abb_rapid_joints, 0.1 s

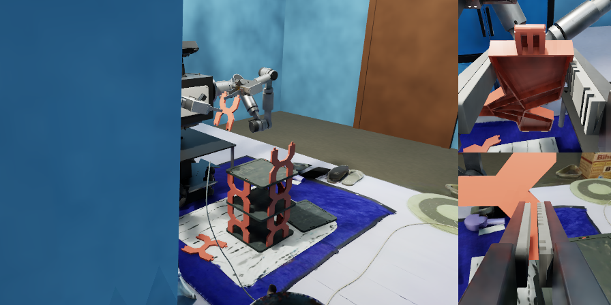R joints 154 -104 -67 -97 58 123 -33, 381 -61 602, 17 94 -29, 98 -18 1, 5. L joints -137 -98 103 -127 -84 100 6, 288 46 634, -15 -95 -26, -99 16 -1, 36. Camera 1500 -998 938, -70 62 -34, 66 75 0
T_ROB_R: MoveAbsJ [153.7,-104.4,-67.3,-97.0,57.6,123.5,-33.1], vmax, fine, tool0;
T_ROB_R: g_MoveTo 4.5;
T_ROB_L: MoveAbsJ [-136.7,-97.5,103.5,-127.4,-83.6,99.9,5.9], vmax, fine, tool0;
T_ROB_L: g_MoveTo 35.6;

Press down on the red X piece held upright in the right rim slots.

T_ROB_R: MoveAbsJ [153.9,-104.2,-67.5,-96.5,56.5,123.0,-33.3], vmax, fine, tool0;
T_ROB_R: g_MoveTo 4.0;
T_ROB_L: g_MoveTo 0.1;
